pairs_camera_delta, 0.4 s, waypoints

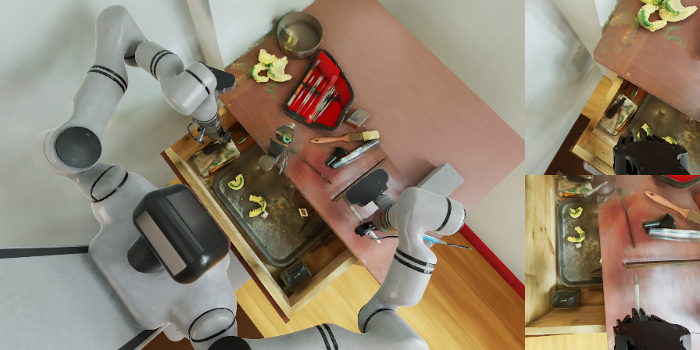R 265 125 790, -1 21 98, 81 -57 13, 7. L -129 -104 853, -3 17 99, 94 34 -3, 20. Camera 842, 0 -21 -98

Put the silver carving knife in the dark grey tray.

R: position x=-11 y=+2 z=-7 rotation rx=+0.2 ry=+0.4 rz=+0.7 grip=-7 | L: position x=+0 y=+0 z=+0 rotation rx=+0.0 ry=+0.0 rz=+0.1 grip=+1
